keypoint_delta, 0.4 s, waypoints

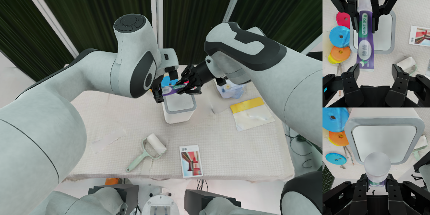R 81 636 353, -67 73 -12, 17 0 -99, 26. L -7 596 313, 18 98 2, 20 -2 -98, 60. Camera 874, 0 92 38, 100 0 0

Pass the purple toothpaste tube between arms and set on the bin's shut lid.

R515533506505500475496501526 L496528408461502486421504472
